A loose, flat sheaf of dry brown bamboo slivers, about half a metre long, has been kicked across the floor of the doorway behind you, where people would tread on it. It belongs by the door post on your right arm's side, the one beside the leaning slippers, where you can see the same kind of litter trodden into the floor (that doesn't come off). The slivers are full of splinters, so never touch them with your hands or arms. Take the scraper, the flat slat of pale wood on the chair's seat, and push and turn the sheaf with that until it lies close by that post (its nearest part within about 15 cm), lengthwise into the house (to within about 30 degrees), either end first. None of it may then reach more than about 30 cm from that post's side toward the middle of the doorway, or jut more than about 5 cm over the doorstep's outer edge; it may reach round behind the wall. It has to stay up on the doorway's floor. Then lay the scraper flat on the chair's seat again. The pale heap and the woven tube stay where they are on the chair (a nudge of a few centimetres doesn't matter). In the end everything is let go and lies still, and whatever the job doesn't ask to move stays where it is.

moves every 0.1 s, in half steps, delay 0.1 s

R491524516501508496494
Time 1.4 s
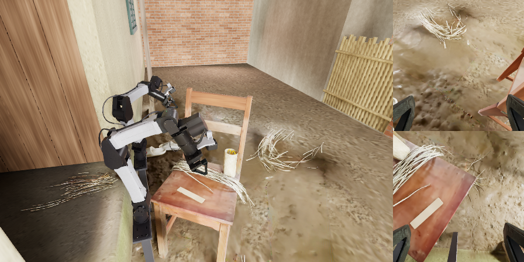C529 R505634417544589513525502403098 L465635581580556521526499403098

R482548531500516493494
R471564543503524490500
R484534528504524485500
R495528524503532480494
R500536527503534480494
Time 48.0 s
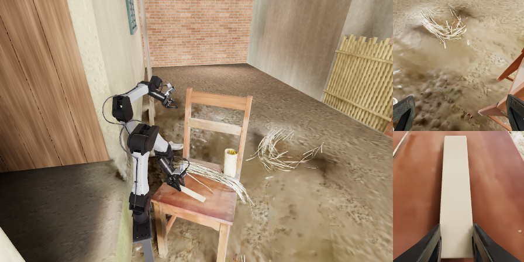C529 R480707457557574464449498414033 L465635581580556521526499403098

R504512491490500497490
R502508491491500498490
R500508490490500500490
R500506490490500500490
R500506490490500500490
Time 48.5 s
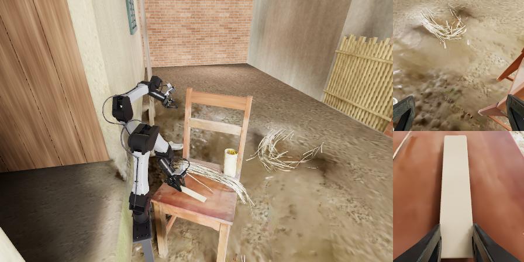C529 R481707457558573464448499414033 L465635581580556521526499403098

R498506489490500503490
R497504490492500501490
R496502492493500502490
R496502495
R496500495
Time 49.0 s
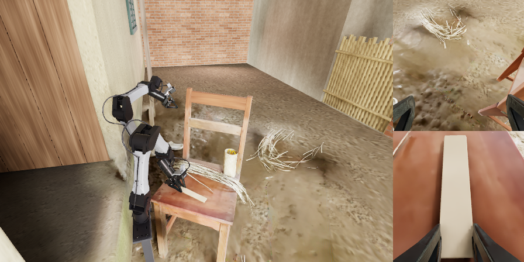C529 R481708456559571462449497414033 L465635581580556521526499403098

R496500495
R496498495
R496498495
R495498496
R497500498
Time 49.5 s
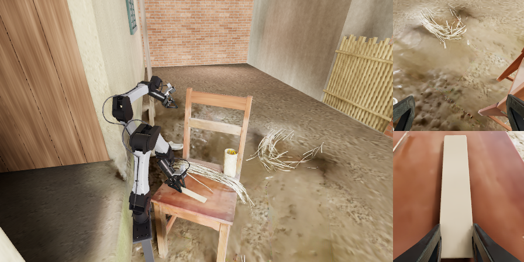C529 R481708456559571461449496414033 L465635581580556521526499403098

hold
hold
hold
R500500500502500501521
R500500500502500501521
R500500500502500501519
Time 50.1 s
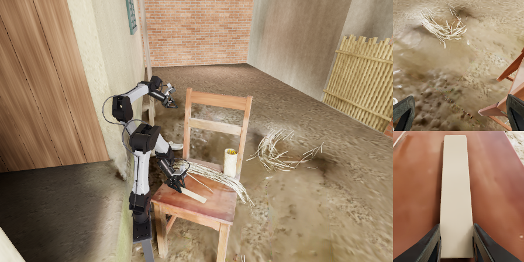C529 R481708455558572461448494415043 L465635581580556521526499403098

R503498502
R504496501
R504496501
R500476503
R497456508
R488422513
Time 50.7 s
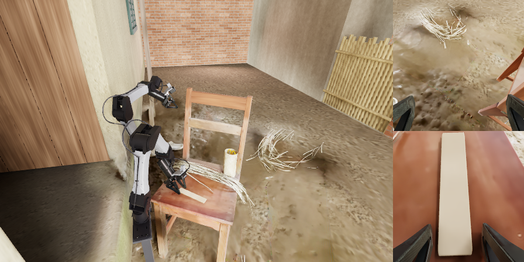C529 R480708455557572460448493415053 L465635581580556521526499403098

R479396522
R469384522
R462382514
R471418498494502501500
R481454488493502500500
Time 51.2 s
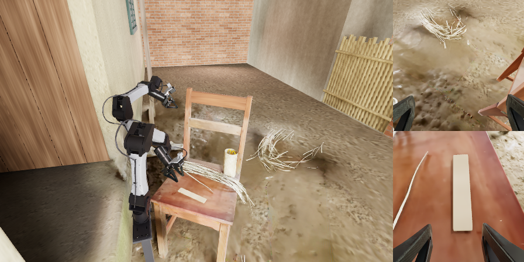C529 R477690461558572463449498414053 L465635581580556521526499403098

R489482482493502500500
R490490490
R492492497
R493494500
R494494501
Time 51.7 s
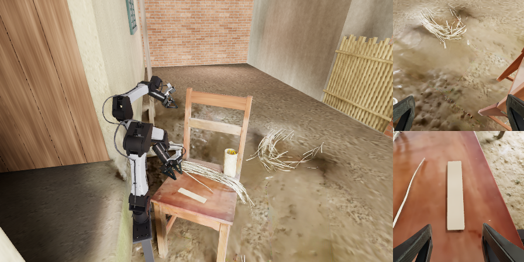C529 R476686459558571460448495415053 L465635581580556521526499403098

R497496500
R499496502
hold
hold
hold
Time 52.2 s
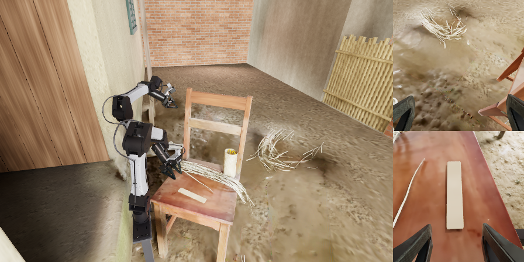C529 R475686459558571460448495415053 L465635581580556521526499403098

hold
hold
hold
hold
hold
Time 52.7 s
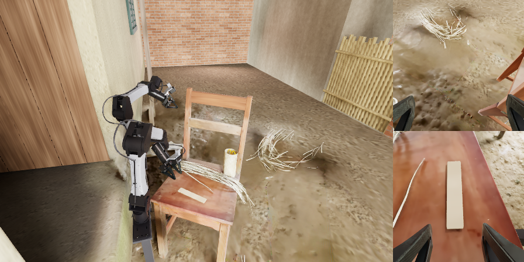C529 R475686459558571460448495415053 L465635581580556521526499403098

hold
hold
hold
hold
hold
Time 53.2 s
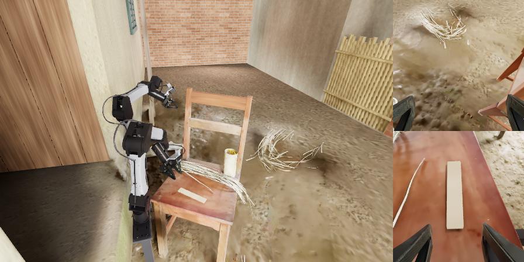C529 R475686459558571460448495415053 L465635581580556521526499403098

done
